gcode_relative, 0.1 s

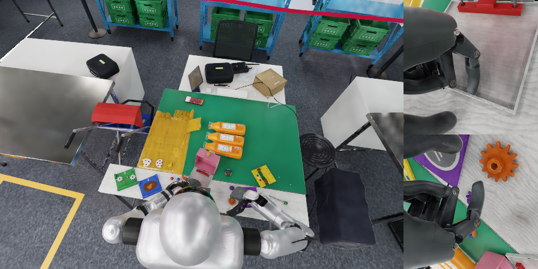R 273 -244 53, 0 2 -100, 49 87 2, 35, tips 16 99 122, 8 133 140, -4 97 79, -24 102 82, -45 98 76. L 320 6 8, -19 -28 -94, -81 59 -2, 26, tips 2 -104 118, -4 -129 141, -11 -95 78, -31 -98 78, -52 -94 71. Camera -85 -23 1341, 54 2 -84, 8 -100 3

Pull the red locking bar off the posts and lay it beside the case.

T1 G91 G1 X0.0 Y0.0 Z0.0 A0.0 B0.0 C0.0 S38.5
T2 G91 G1 X-2.9 Y0.9 Z-1.3 A0.0 B0.0 C0.0 S29.9
